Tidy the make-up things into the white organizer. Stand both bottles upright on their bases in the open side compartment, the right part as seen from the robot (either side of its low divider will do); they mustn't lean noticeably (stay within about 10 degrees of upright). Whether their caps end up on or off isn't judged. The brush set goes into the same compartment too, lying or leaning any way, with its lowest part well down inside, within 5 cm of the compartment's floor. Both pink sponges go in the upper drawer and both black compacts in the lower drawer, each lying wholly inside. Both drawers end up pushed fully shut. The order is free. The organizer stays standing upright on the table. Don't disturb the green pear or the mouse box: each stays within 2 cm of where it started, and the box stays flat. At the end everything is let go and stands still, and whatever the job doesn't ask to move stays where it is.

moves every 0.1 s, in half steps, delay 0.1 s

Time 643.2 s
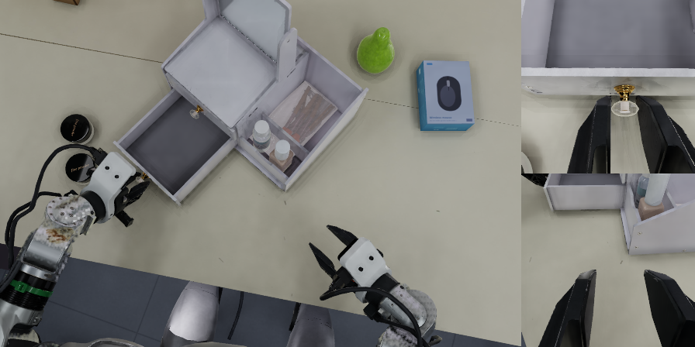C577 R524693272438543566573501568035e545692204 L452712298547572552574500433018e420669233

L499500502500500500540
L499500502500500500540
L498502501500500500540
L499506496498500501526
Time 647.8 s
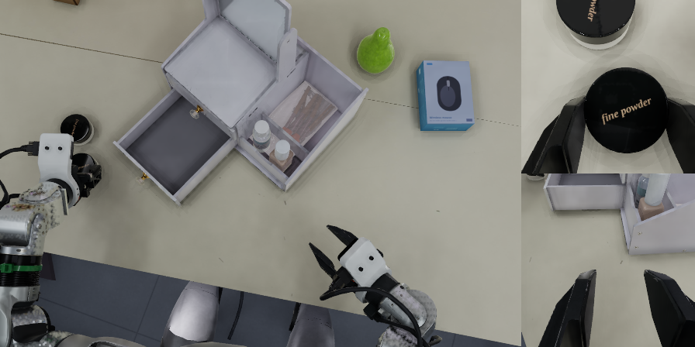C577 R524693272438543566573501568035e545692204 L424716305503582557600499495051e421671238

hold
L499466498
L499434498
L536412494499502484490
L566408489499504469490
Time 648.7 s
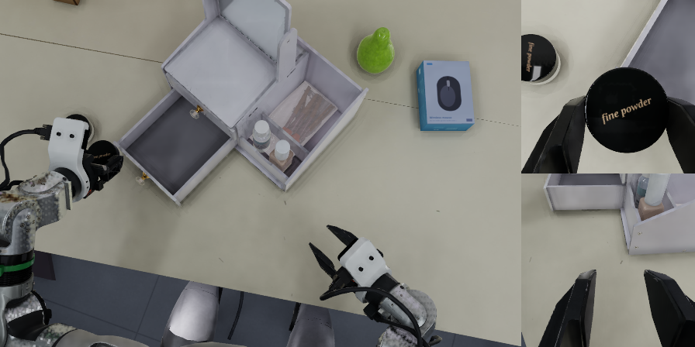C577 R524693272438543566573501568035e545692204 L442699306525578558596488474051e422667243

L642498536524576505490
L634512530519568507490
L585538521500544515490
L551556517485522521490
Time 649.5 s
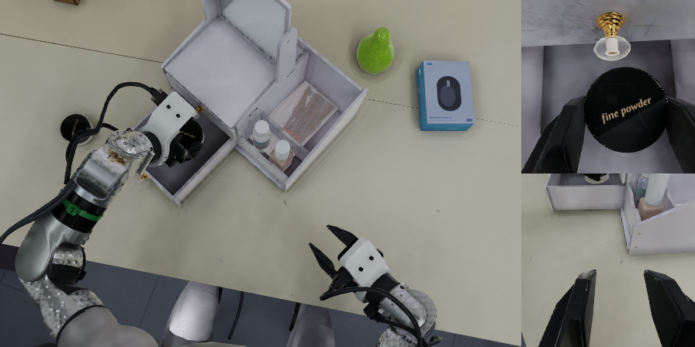C577 R524693272438543566573501568035e545692204 L473708317542581541571499430051e433667261

L506526513
L507504510
L508494506
L507494504
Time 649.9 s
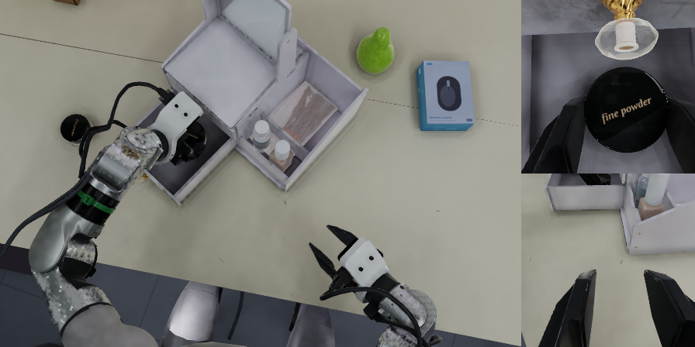C577 R524693272438543566573501568035e545692204 L473713318539583539571499430051e436668263

L507494504
L509494504
L507494504
L505496503
hold
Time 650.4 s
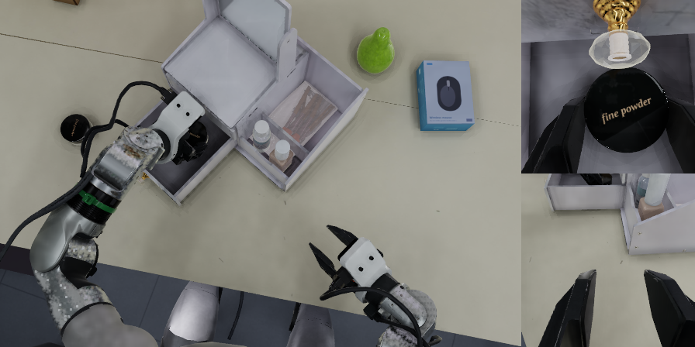C577 R524693272438543566573501568035e545692204 L474712318540583540571500430051e436668263

hold
hold
L500498500499500498514
L500498500499500498511
L500498500500500500509
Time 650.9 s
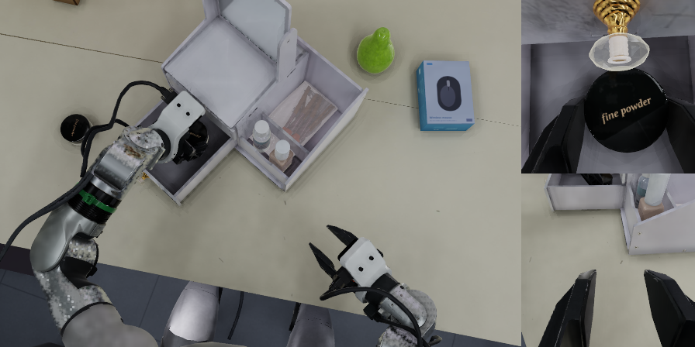C577 R524693272438543566573501568035e545692204 L474712318540583540571500430057e436668264

hold
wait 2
L490474488503500495500
L481448478508500491500
L470424482518492484500
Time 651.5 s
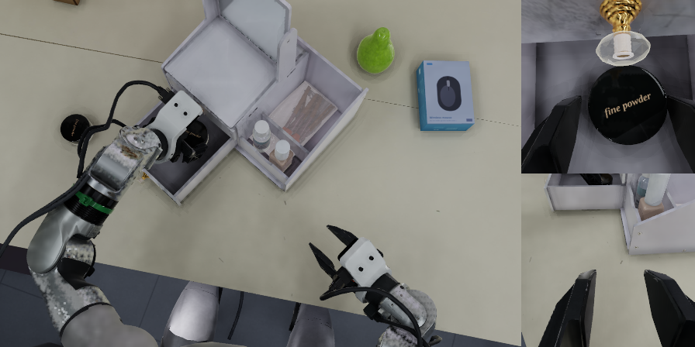C577 R524693272438543566573501568035e545692204 L472710317540582541571500430061e435668262

L473410493528488475500
L449418525519466494500
L430428553508446514500
L387466541496430522500
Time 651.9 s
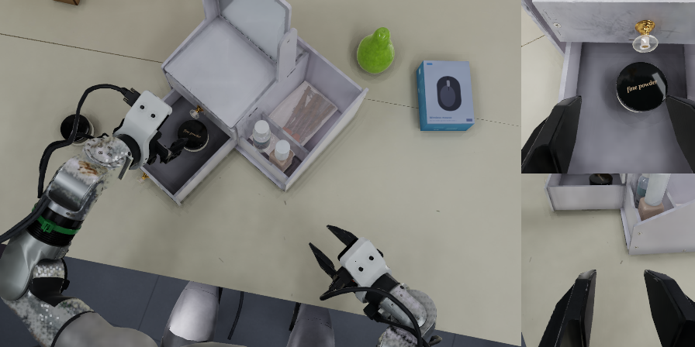C577 R524693272438543566573501568035e545692204 L465696319538573557580505440061e428665256

L346506515492422521500
L330526495491422513500
L338524495495424504500
L367536486491434490500
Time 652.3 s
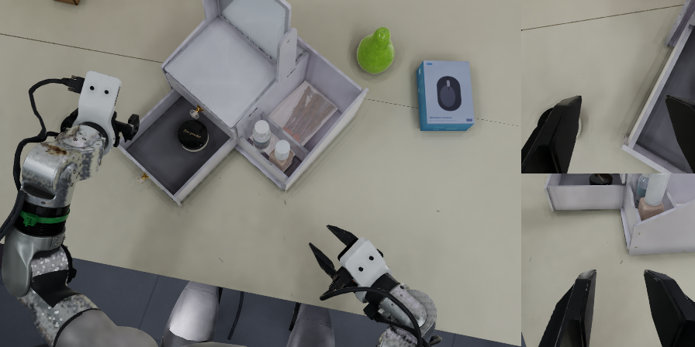C577 R524693272438543566573501568035e545692204 L440695323502577563597514480061e429665258

L394542485490442478500e487496483
L427540486491458477500e488492487
L451532487492470479500
L479524492494486487500
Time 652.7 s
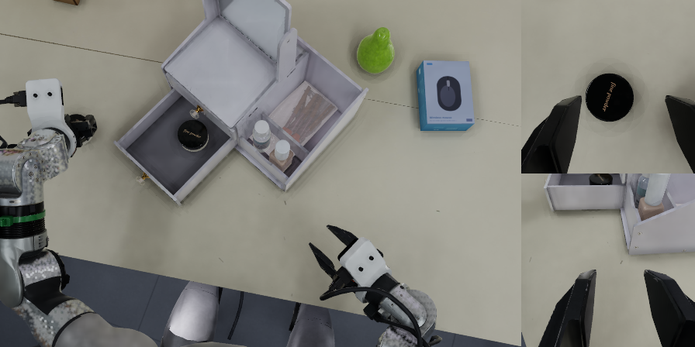C577 R524693272438543566573501568035e545692204 L423701321490581558599504512061e427665255

L488512493496494495500
L497504497
L497504497
L496504495
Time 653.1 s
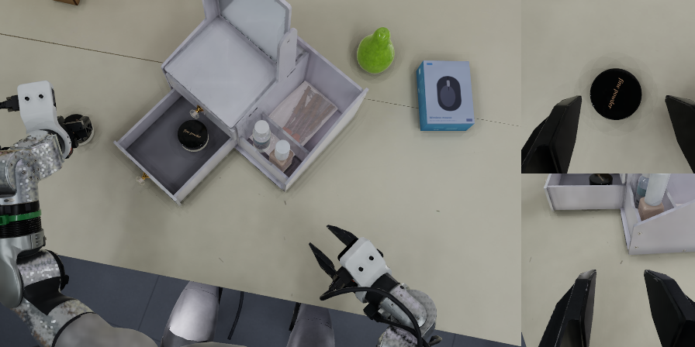C577 R524693272438543566573501568035e545692204 L421703320491582556599500516061e427665255

L497504497
hold
hold
hold
